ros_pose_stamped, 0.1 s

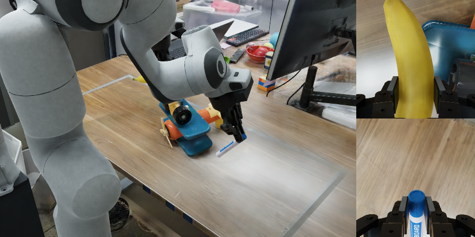R 491 -307 184, 26 -31 -92, -91 -40 -12, 16. L 584 88 212, 10 1 -99, -23 -97 -3, 33. Camera -277 -785 800, 62 57 -54, 68 -73 0
right_pose: {position: {x: 0.4911, y: -0.3068, z: 0.1844}, orientation: {x: 0.812, y: -0.547, z: 0.197, w: 0.059}}
right_gripper: {position: 0.0162}
left_pose: {position: {x: 0.5838, y: 0.0881, z: 0.2119}, orientation: {x: -0.992, y: 0.117, z: -0.049, w: 0.010}}
left_gripper: {position: 0.0334}

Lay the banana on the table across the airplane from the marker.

right_pose: {position: {x: 0.5171, y: -0.3014, z: 0.1741}, orientation: {x: 0.813, y: -0.525, z: 0.240, w: 0.076}}
right_gripper: {position: 0.0004}
left_pose: {position: {x: 0.5903, y: 0.1145, z: 0.2018}, orientation: {x: -0.994, y: 0.091, z: -0.060, w: -0.003}}
left_gripper: {position: 0.0004}
